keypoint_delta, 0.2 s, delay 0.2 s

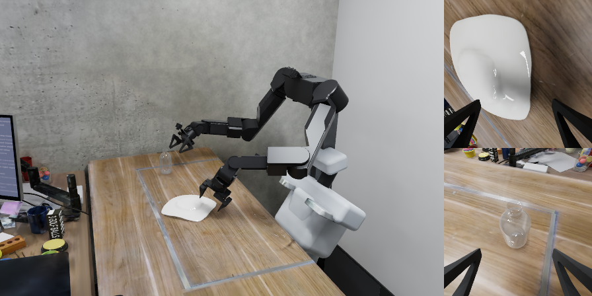R -251 735 2001, -64 55 -53, -64 0 77, 94. L -51 805 1514, -43 88 21, 80 47 -37, 94. Camera 858, 0 34 94, 100 0 0

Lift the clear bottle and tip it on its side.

R500500500503500497497500504 L544475483472497521475464503
